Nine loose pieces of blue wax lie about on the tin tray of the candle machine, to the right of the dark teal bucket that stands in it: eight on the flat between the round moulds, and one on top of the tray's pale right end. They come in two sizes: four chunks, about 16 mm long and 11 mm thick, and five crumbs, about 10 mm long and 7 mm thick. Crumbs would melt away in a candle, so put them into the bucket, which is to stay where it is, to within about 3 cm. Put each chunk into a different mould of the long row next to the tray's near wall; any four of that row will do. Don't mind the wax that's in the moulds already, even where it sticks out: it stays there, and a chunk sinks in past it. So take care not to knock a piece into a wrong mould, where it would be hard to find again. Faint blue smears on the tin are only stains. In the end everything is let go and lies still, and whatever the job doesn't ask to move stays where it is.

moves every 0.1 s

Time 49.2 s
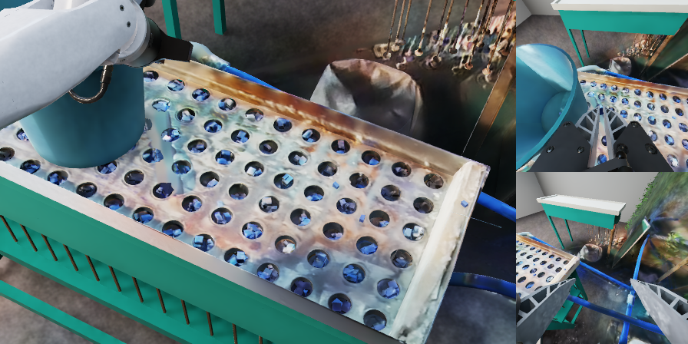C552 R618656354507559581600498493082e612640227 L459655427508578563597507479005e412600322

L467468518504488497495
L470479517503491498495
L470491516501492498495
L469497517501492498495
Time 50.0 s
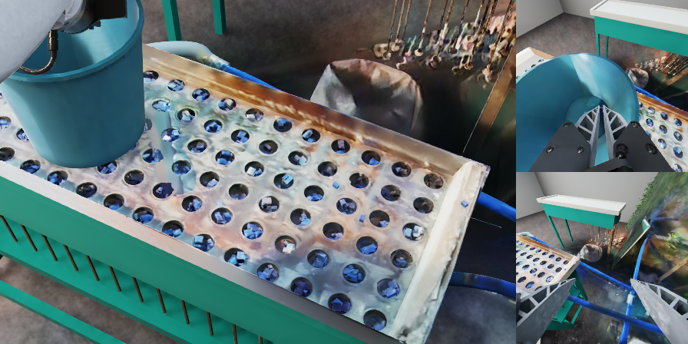C552 R618656354507559581600498493082e612640227 L436651439497575566600503501005e412600322

L477527511497494499495
L478528511497493500495
L481530510497493500495
L483531508496494499495
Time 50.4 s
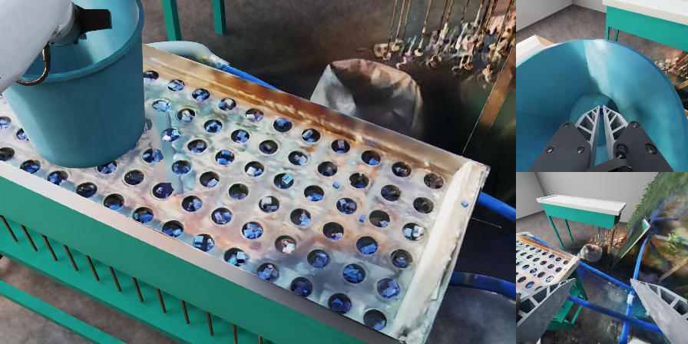C552 R618656354507559581600498493082e612640227 L426663443492578562599502511005e417604327

L489520505497497500495
L491518504498497500495
L493519504498497500495
L491521503497496500495
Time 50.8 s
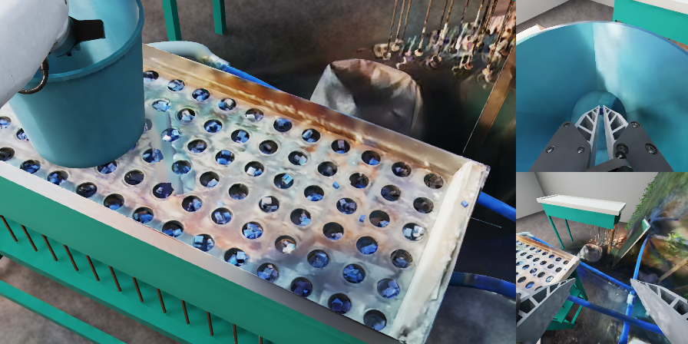C552 R618656354507559581600498493082e612640227 L421670445489580559599502516005e422607330

L496513502498498500495
L497511502498499500495
L497512502498499500495
L496512502498498501495
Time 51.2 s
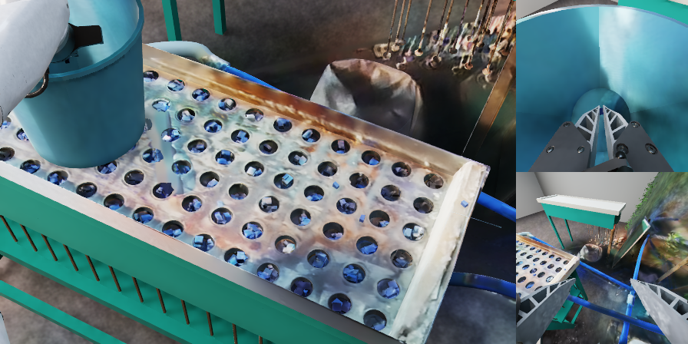C552 R618656354507559581600498493082e612640227 L419674446488581557598502519005e426610332

L497510501
L499509501499499500495
L498509501
L499509501499499500495
